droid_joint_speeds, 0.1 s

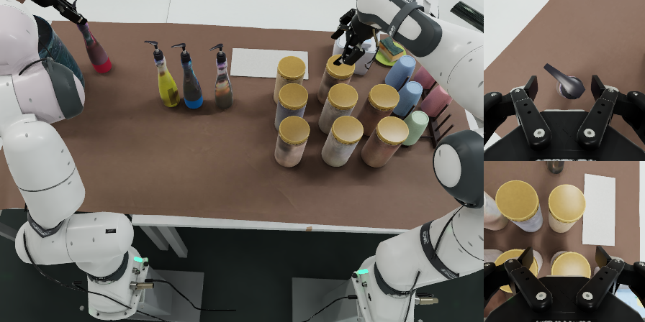R joints 11 0 -3 -111 27 120 -95, 581 -221 261, 11 42 -90, 99 4 13, 88. L joints 4 26 18 -80 -37 110 83, 717 583 235, 31 -35 -89, -75 -67 0, 72. Camera -196 18 1077, 44 2 -90, 5 -100 0

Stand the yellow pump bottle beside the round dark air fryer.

[0.00, 0.00, 0.00, 0.00, 0.00, 0.00, 0.00, 0.00, 0.07, -0.05, 0.06, 0.31, 0.04, -0.35, -0.10, 0.18]
